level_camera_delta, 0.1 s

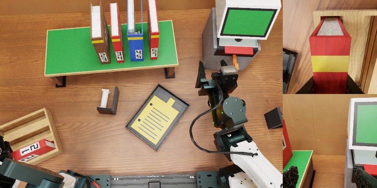R 205 678 335, -8 1 100, 100 -1 8, 66. L -446 801 66, 1 100 0, -40 0 92, 26. Camera 931, -2 94 33, 100 2 0

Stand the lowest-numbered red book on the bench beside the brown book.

R500500500500500500499 L498450510505502505474
